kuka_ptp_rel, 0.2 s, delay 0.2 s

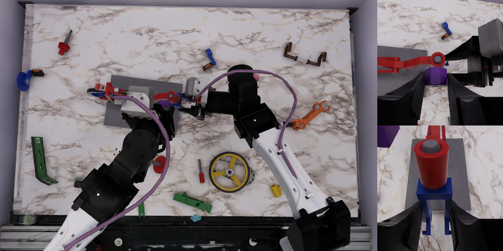R joints 22 116 86 -6 -55 -32, 425 9 148, 13 93 -33, 99 -13 2, 37. L joints -38 89 80 -18 -19 -29, 396 53 255, 87 -25 -43, -12 -95 29, 28. Camera 301 0 853, 8 -1 -100, 0 -100 1

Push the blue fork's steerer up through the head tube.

R: PTP_REL {A1 0.03, A2 0.15, A3 0.80, A4 -0.84, A5 0.10, A6 0.03}
R: GRIP(0.0)
L: GRIP(0.0)
